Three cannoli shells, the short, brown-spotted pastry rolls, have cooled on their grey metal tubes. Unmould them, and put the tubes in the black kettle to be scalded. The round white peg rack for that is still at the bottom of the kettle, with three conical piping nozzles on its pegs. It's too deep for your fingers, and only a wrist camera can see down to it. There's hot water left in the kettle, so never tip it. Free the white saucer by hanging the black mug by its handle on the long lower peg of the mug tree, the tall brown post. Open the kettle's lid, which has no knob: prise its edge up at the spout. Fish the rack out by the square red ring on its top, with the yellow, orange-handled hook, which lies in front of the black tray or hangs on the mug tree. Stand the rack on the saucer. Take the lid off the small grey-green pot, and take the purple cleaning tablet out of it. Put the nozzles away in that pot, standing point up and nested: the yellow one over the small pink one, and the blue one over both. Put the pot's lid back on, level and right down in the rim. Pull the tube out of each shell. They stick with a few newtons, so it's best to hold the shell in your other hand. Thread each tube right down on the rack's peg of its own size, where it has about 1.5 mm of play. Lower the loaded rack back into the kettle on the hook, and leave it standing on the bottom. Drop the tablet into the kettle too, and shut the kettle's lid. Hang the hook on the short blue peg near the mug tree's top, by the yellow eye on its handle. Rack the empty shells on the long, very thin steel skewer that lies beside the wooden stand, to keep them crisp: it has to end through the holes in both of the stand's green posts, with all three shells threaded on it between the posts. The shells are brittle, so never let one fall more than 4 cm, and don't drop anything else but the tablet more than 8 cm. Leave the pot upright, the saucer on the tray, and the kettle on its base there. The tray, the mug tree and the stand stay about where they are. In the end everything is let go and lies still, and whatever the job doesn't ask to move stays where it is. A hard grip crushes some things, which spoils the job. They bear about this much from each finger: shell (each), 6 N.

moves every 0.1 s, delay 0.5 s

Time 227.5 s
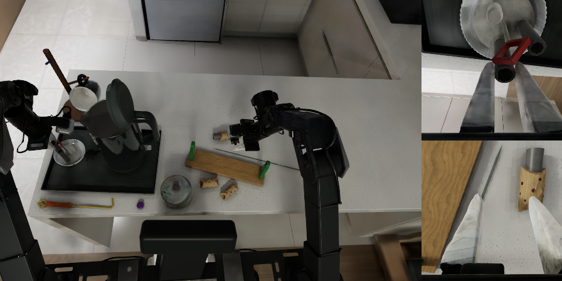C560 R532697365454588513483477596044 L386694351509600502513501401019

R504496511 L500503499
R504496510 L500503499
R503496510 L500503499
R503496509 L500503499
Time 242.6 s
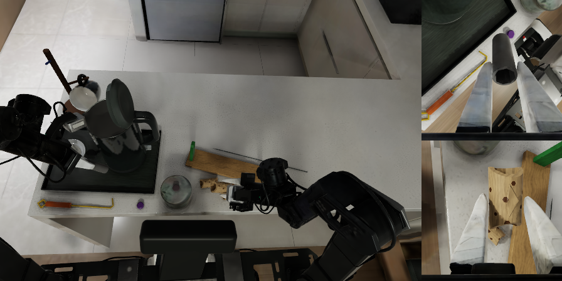C560 R522687318433567532504459591034 L427660324546588511574468441022

R524510503497503493500 L473511527501503512490
R524510504497502493500 L473513528501502512490
R515506502498501496500 L484509517500501507490
R515507503498502497500 L488511519500502506490
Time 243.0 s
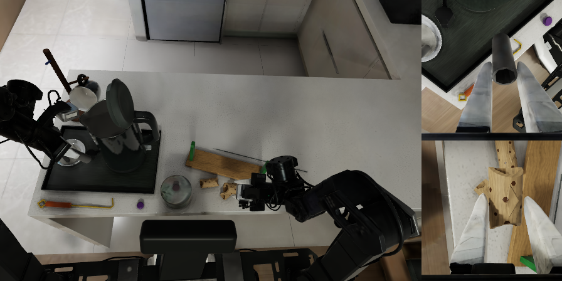C560 R532691319441575531503463593034 L415662332530595510577482438022

R518509503498502495500 L487514524501503508490
R522512503497503494500 L485518531501503510490
R513507502498501496500 L490515520500502506490
R508511501 L492515517499502505490
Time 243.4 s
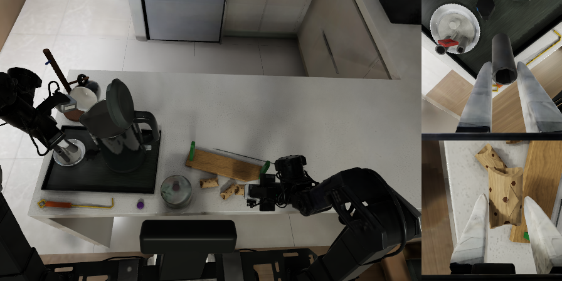C560 R541695320449581530503467594034 L406667341516598510576494436022

R506515500499500499500 L490515516499502506490
R506517499 L490515517499502506490
R503515497498501499500 L492518508496501503490
R502512499 L494516502495500501490
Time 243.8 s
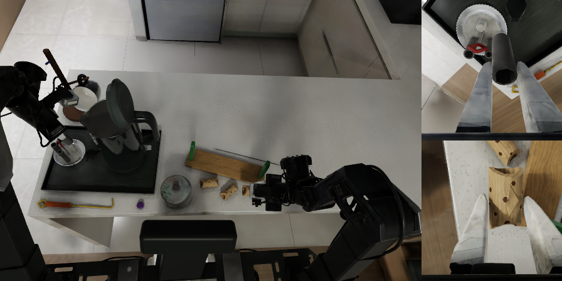C560 R548699320455585528503470595034 L401672350506599510575502434022

R501511499 L494514499495499500490
R501509498 L495511499496500500490
R500506499 L495509499497500500490
R500504499 L496508499
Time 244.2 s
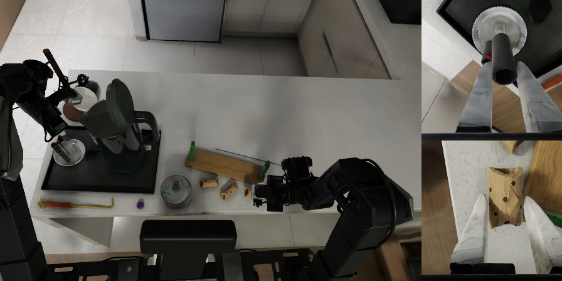C560 R549703321456585528502470595034 L397677355499600508573506432022

R500503500 L497508499498500500490
R500504499 L498509499
R500504499 L498510498
R500503499 L498507498
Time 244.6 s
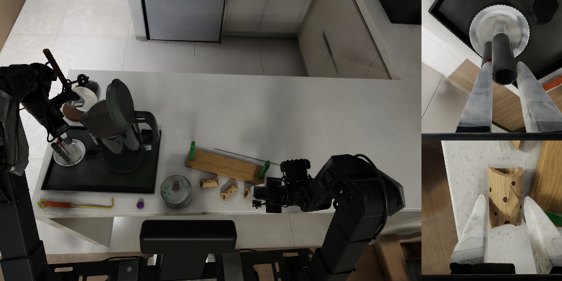C560 R550707320456585528503470595034 L396681355499600502573503432022

L498503498
L498501499
L498501499
L498501499
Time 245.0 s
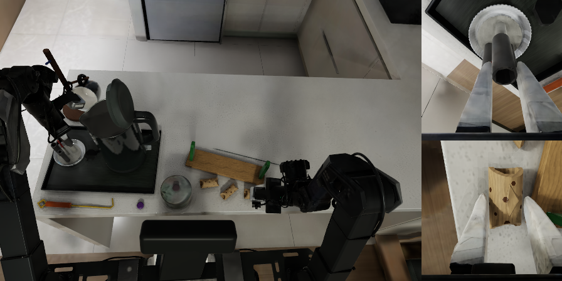C560 R550708320456585528503470595034 L396684355499600502573502432022

L498501499
hold
hold
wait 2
R500499500500500500515 L501501500499500499506
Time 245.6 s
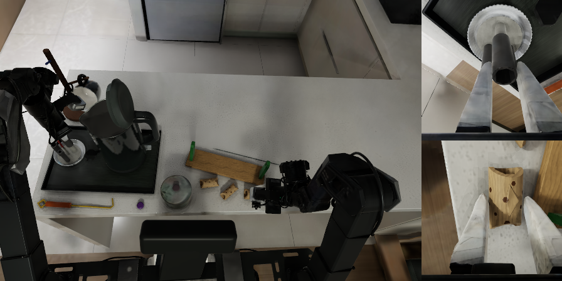C560 R549708320456585528503470595034 L395685355499600501573502432022

R500499500500500500515 L502503500
R500498500501500500509 L502505501
R500497501 L503505501499500499500
R503490499 L503505500
R507482499 L502506500
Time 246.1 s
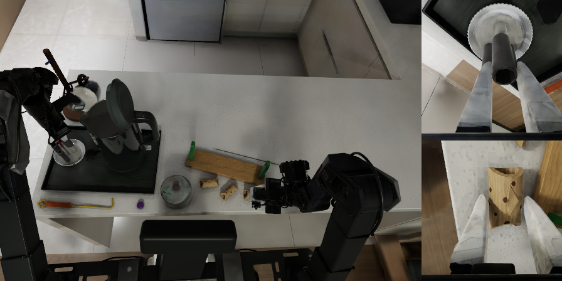C560 R549708320456585528503470595039 L395685354499600500573501432022

R512474499 L502505500
R515470500 L502505500
R522477507499503496500 L502506499
R528485516497505493500 L501506500
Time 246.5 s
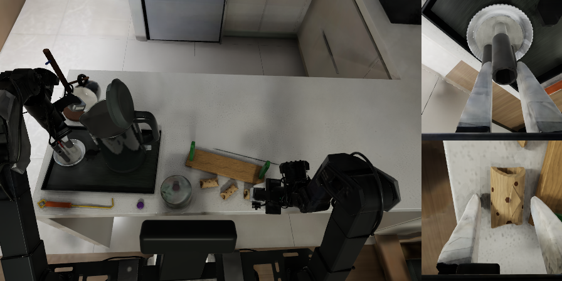C560 R550708319457586527503472596048 L395687354499600499573500432023

R531493524495505492500 L501506499
R532498526494506491500 L502506499
R530501525493506492500 L502506499
R529500524493506492500 L502507500
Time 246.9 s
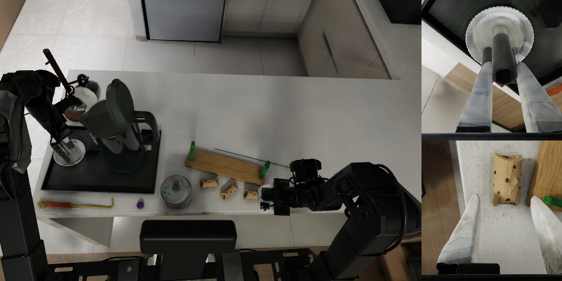C560 R556699317458587525503473596048 L395689355500600500573500432023

R531499525493506491500 L501509500
R530499525494505492500 L501510499
R530499526494505492500 L501509499
R530500525494506492500 L502508499
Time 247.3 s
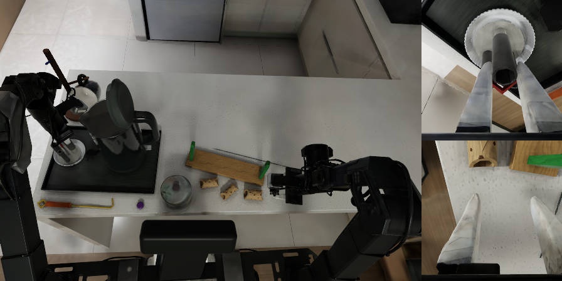C560 R568698325471594520507481598048 L395691355500600500573500432023

R527499524495506493500 L502507500
R517499516497504495500 L501505499
R514499513497503496500 L501503499
R514499512497503496500 L501502500
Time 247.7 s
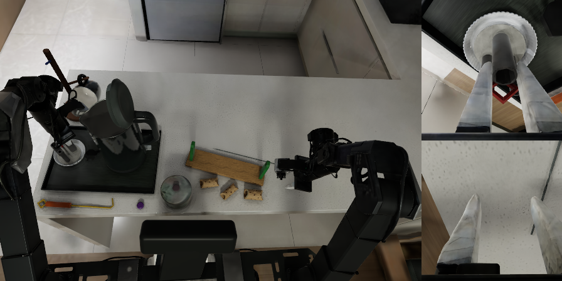C560 R579699333484598512513490599048 L396694355500600500573500432023

R515499513498503496500 L501502500
R512499510498502497500 L501502500
R510499509498502497500 L501502500
R508499508499502498500 L501502500
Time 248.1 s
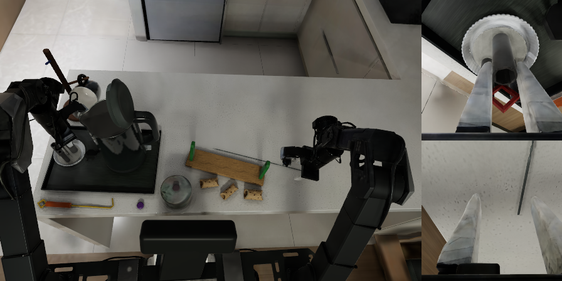C560 R587699340492600506517496598048 L396696355500600499573500432023

R507499507499502498500 L502502499
R507498506 L502502499
R507498507499501498500 L501502500
R507499506 L501502500
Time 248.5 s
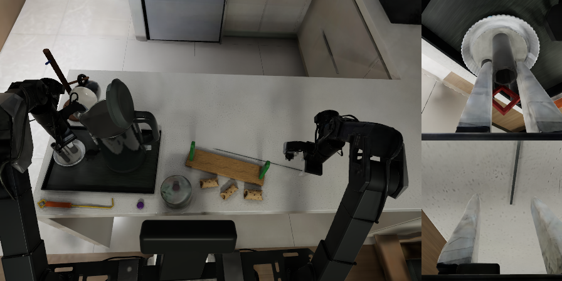C560 R592699343497600502520498598048 L396696355500600499573500432023

R504499504 L501502500
R502498502 L501503499
R501498501 L501502499
R501498502 L500502500
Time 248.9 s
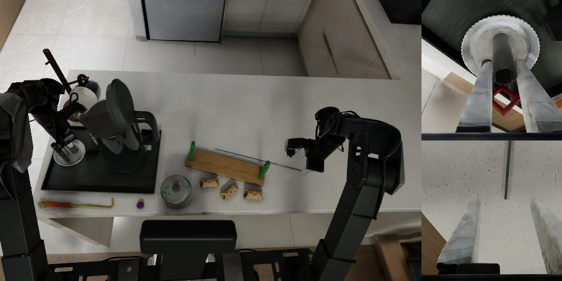C560 R594699345499600500522500598048 L396696355500600500573500432023

R501498502 L500502500
R501498502 L500502500
hold
hold
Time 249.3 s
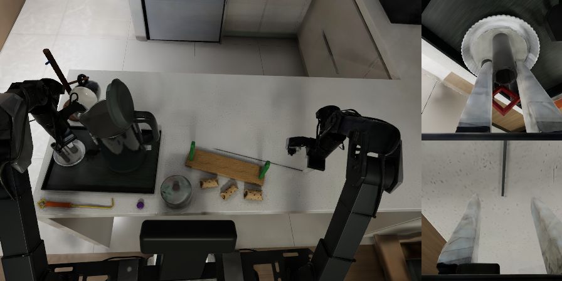C560 R595699346500600500522500598048 L396696355500600500573500432023

hold
hold
hold
hold
hold
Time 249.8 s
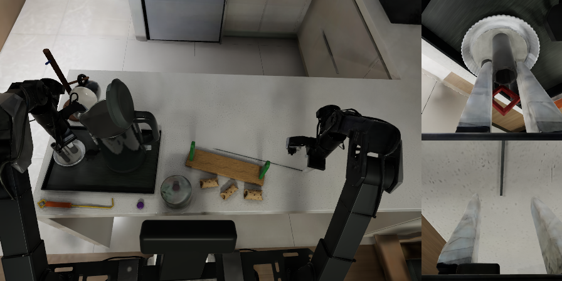C560 R595699346500600500522500598048 L396696355500600500573500432023

L500500499500500500514
L500499499500499500509
L500482499
L500463502
L499453504504498500500
L498453502505496500500
L497461496503490500500
L496469492502484500500
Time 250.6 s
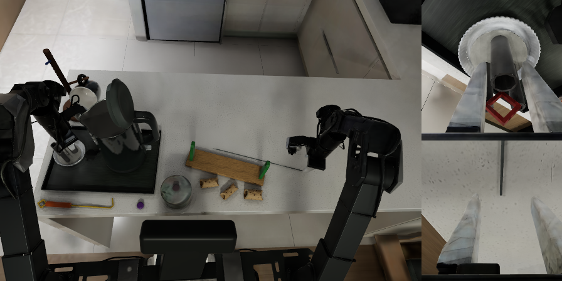C560 R595699346500600500522500598048 L396698353500600495573497432032

L496475488501481500500
L496478486501481500500
L496480485501481500500
L496482484500480499500
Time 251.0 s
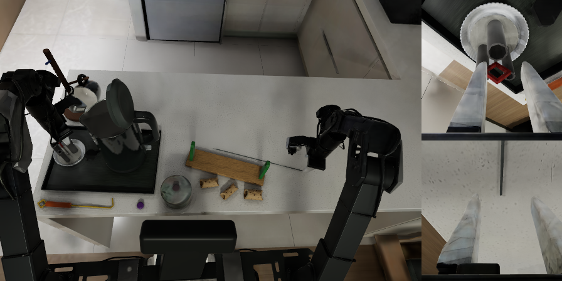C560 R595699346500600500522500598048 L396685353501600497578497437032

L496484485501480499500
L496486485501481500500
L497489485501481500500
L498491485501480500500
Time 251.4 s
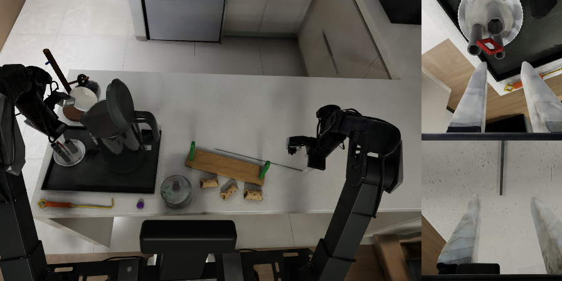C560 R595699346500600500522500598048 L394680348501600496592497461032

L498493484500480500500
L498495484500481499500
L498497484501481499500
L498498484501480500500
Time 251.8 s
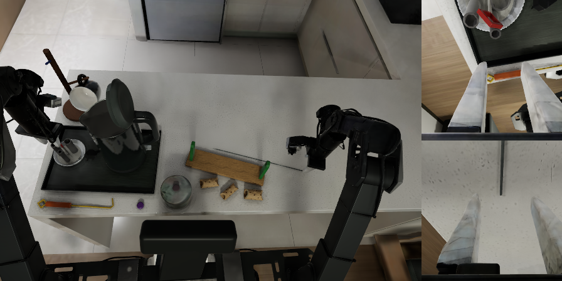C560 R595699346500600500522500598048 L393677343503600495599496488032

L499499483500480500500
L499501483500481500500
L499503483500481500500
L500503483501480500500
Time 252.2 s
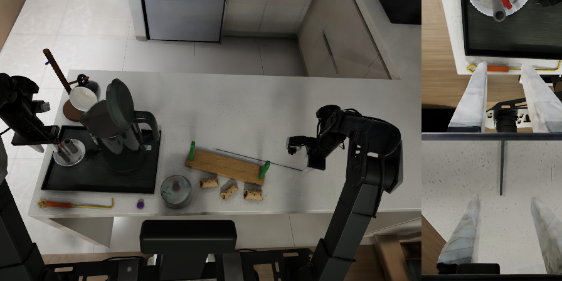C560 R595699346500600500522500598048 L393679337506600494598495517032

L500503484501480499500
L499504483501481499500
L499504484500481500500
L499504483500480500500
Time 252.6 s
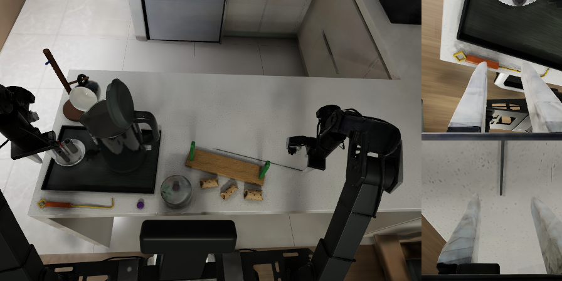C560 R595699346500600500522500598048 L392682331507600493590496544032

L500504484501480500500
L499505484501480500500
L500505484500481500500
L499505484500481499500
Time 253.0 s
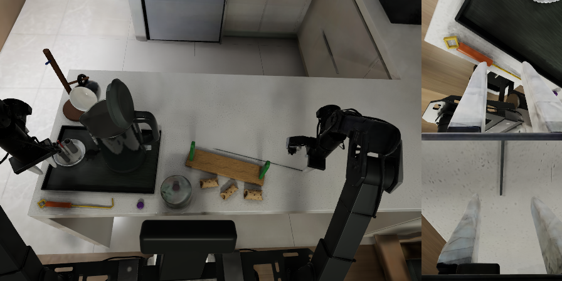C560 R595699346500600500522500598048 L392686325510599494574497567032

L499505484500480499500
L499505484501480500500
L500504486501482500500
L500502488501485500500
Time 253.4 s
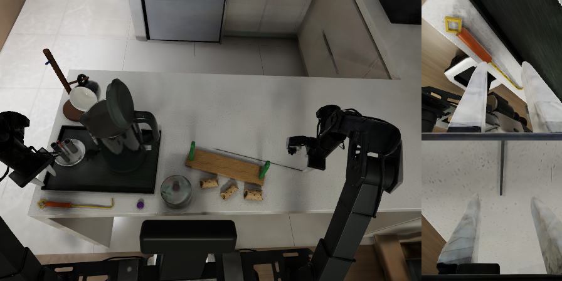C560 R595699346500600500522500598048 L392690319511599495552498585032

L499501491501488500500
L499498495501493500500
L499497496501494501500
L499498496502493501500
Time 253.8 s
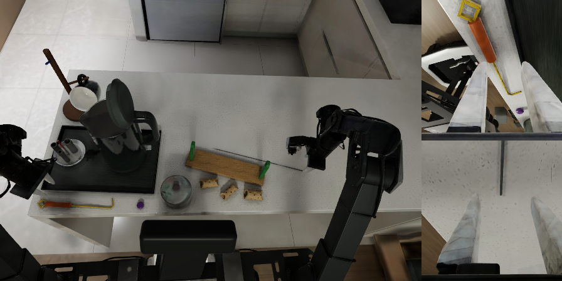C560 R595699346500600500522500598048 L392694313513599497527499596032

L499499494502492500500
L499499494501491500500
L499499495501492501500
L500497498502496501500
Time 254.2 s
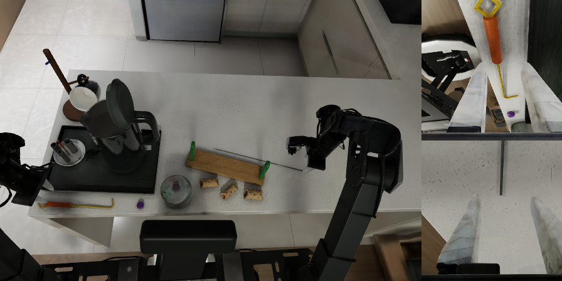C560 R595699346500600500522500598048 L392696310514599497514501599032

L499495500
L499494501
L499495501
L499495502
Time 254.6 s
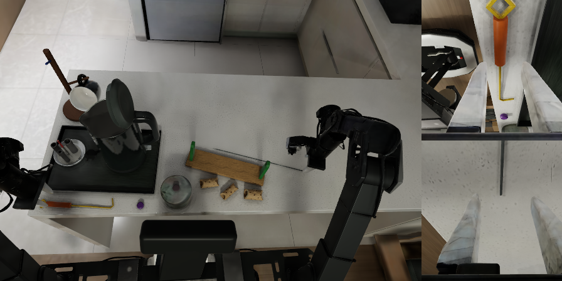C560 R595699346500600500522500598048 L392698308515599498503502600032

L499495502
L499496501
L499497501
hold
hold
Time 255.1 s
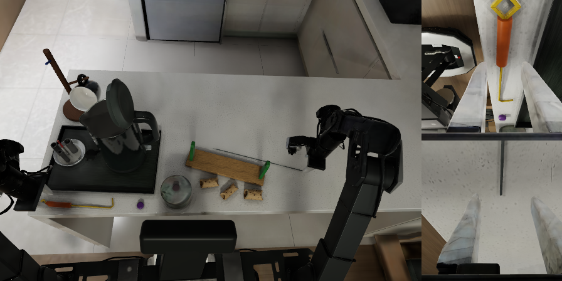C560 R595699346500600500522500598048 L392698308514599499502501600032

hold
hold
L503512500500500500504
L505521500
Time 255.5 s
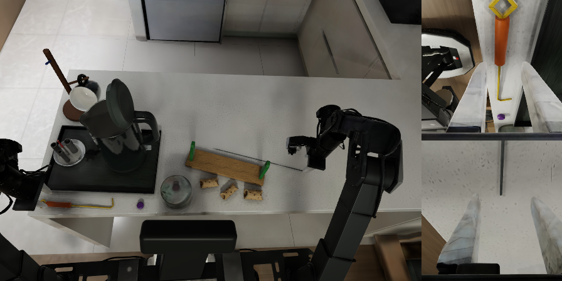C560 R595699346500600500522500598048 L392697308514599500502500600032

L507525497498501500500
L507522496497502500500
L505515497
L503513498
L503511498
L503511498
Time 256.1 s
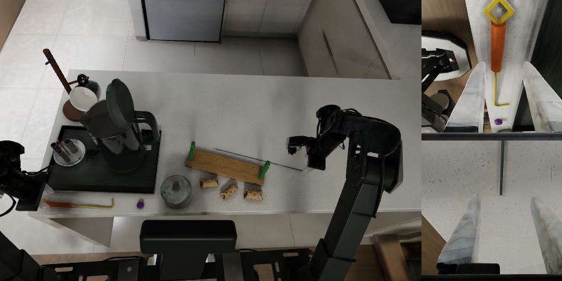C560 R595699346500600500522500598048 L393702308513599501501499600035

L503510498
L502510498
L502510498
L502509498
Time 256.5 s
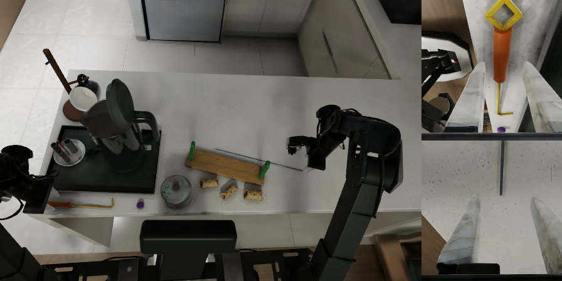C560 R595699346500600500522500598048 L394707308513599501502499600035

L502506498
L501503498
L501502499
L501502499
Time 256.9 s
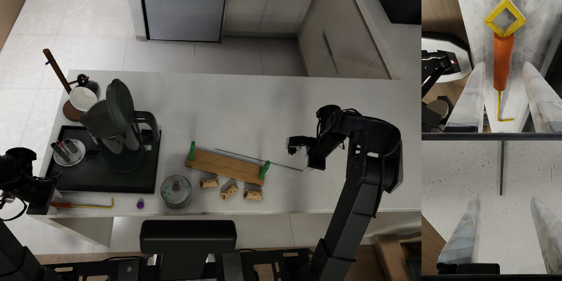C560 R595699346500600500522500598048 L394710308513599501502499600035

L501502499
hold
hold
hold
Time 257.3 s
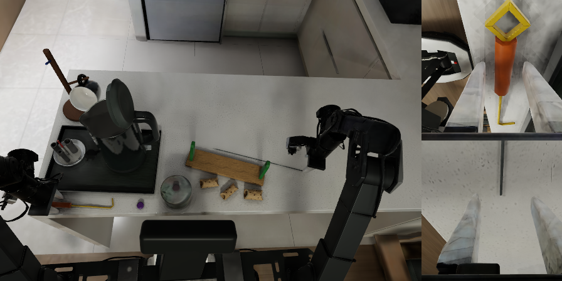C560 R595699346500600500522500598048 L395711308513599500502500600035

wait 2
L500500500500500500472
L500500500500500500472
L500500500500500499484
L500500500500500500493
L500500500500500500493
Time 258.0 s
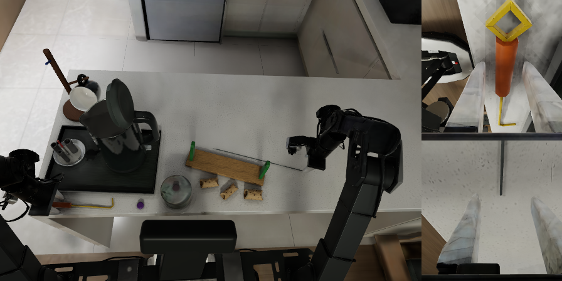C560 R595699346500600500522500598048 L395712308513599500503500600035

L500500500500500500493
L498482502501501501490
L496465503502502503490
L489454511507505510490
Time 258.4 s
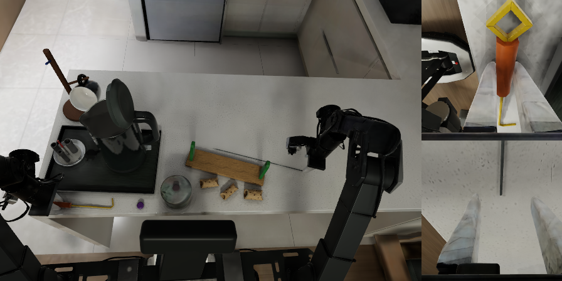C560 R595699346500600500522500598048 L395712308513599500503500600016

L484453517510507516490
L484455516510508517490
L485457516511508517490
L485458515511508517490
L485458515510508517490
L485459516510507517490
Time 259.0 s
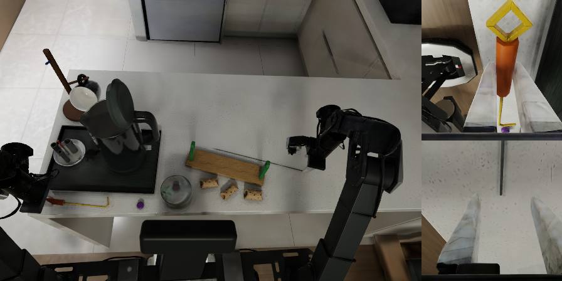C560 R595699346500600500522500598048 L391698309502600502508498600016

L486460517511507517490
L489462516511508517490
L491464516511508517490
L493467516510508517490
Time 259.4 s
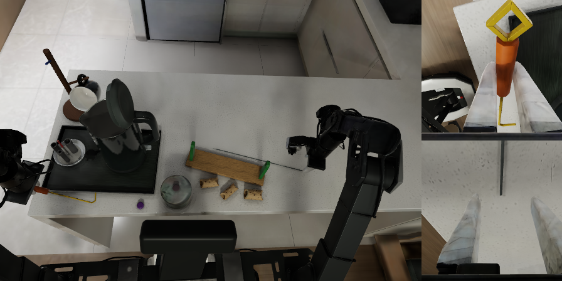C560 R595699346500600500522500598048 L385683314479597514521490597016

L495470516509508517490
L497473516509508517490
L499475516510508516490
L501478516510507516490
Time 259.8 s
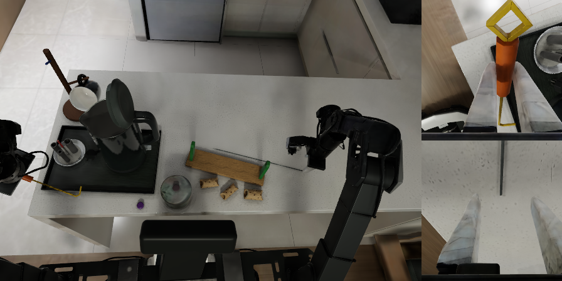C560 R595699346500600500522500598048 L379670319459587528534486593015

L502479517509507517490
L505483518508508517490
L506485518508508516490
L507487517508508516490
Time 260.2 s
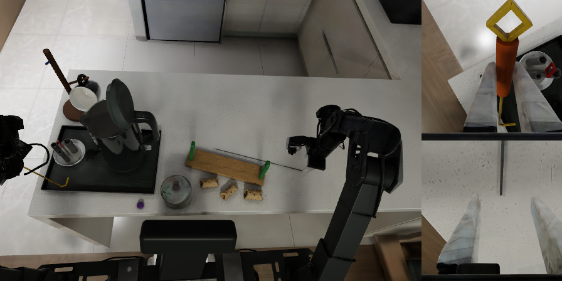C560 R595699346500600500522500598048 L377659326444571543547485587015

L506487517509507516490
L506489517509507516490
L506489517508507516490
L506494514506506512490
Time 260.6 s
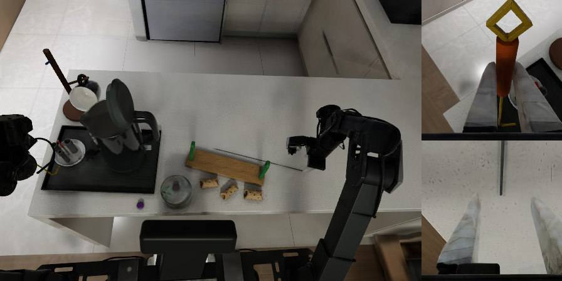C560 R595699346500600500522500598048 L378651333434550556559489580015

L505499511505505509490
L503502506503503505490
L502506502
L501506500
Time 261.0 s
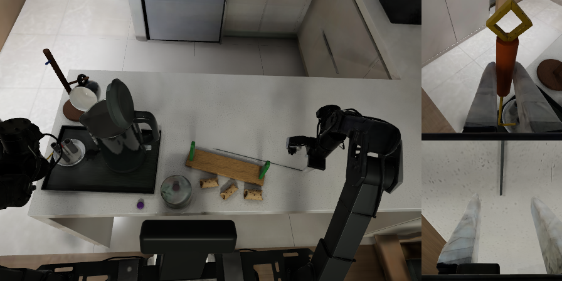C560 R595699346500600500522500598048 L380645340431527567569497572015

L501506501
L501508501500501501490
L501508501
L501506500
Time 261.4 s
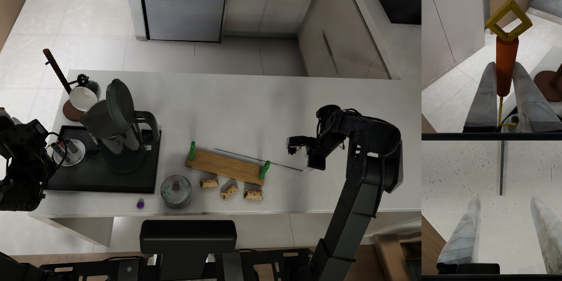C560 R595699346500600500522500598048 L381646343432519571572499569015

L501502500
hold
hold
hold
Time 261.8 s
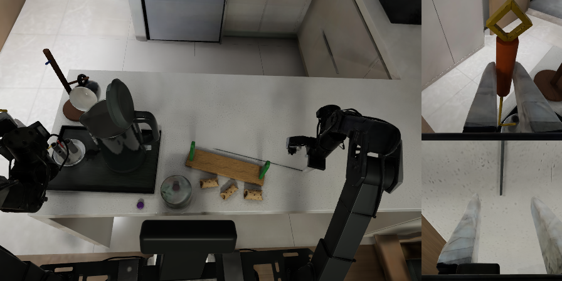C560 R595699346500600500522500598048 L381648343432518571572500569015

L504501505501500500490
L507504510502500500490
L511505513
L512502513
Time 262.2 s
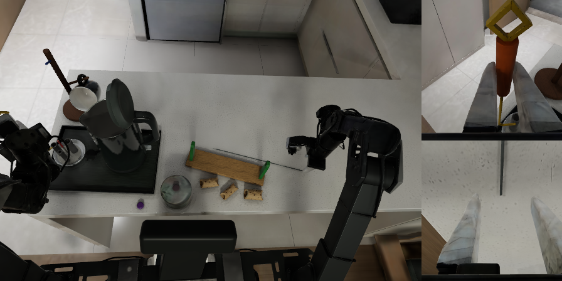C560 R595699346500600500522500598048 L381649343432518571572500569016

L513498513
L512496512
L510495510
L509495509
L505489505
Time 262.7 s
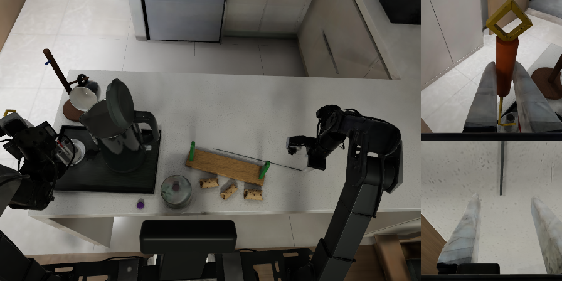C560 R595699346500600500522500598048 L384651347432518571573500569016

L502483502
L500474500
L499467500
L501459500503501500490
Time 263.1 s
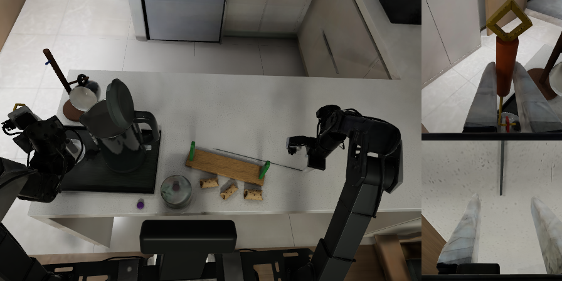C560 R595699346500600500522500598048 L388650350432517572573500569016

L503453500503502500490
L509444496504506499490
L515438492504510499490
L518432489505512499490
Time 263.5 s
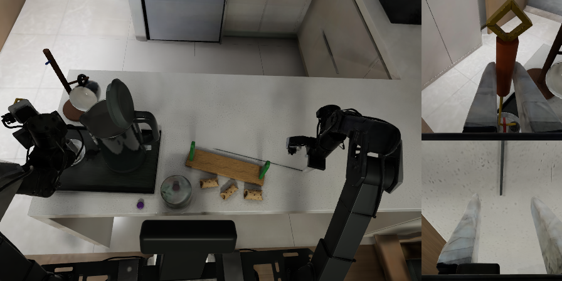C560 R595699346500600500522500598048 L389645351433519571573502568016

L519431488505512499490
L519432487504512499490
L520433487504513499490
L520432488504514499490
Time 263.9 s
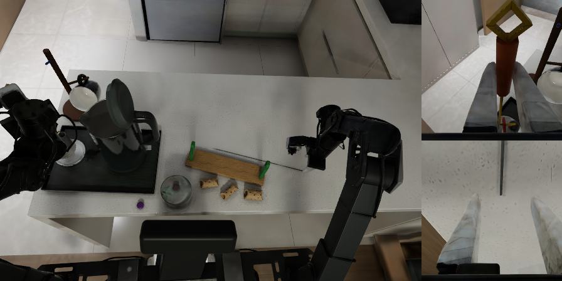C560 R595699346500600500522500598048 L392629350439520576578503562015

L521433488504514499490
L524439493504516499490
L528445498504518499490
L527460506503518499490
